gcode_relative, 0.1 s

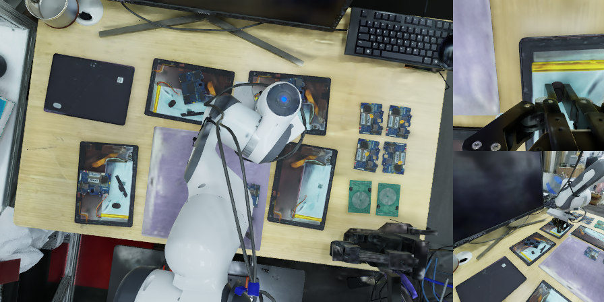R 629 -102 22, -1 0 -100, 100 -1 -1, 15. Camera 522 1 1103, -1 0 -100, 13 -99 0

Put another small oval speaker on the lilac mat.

G91 G1 X-15.3 Y6.1 Z5.6 A0.0 B0.0 C0.0 S0.5
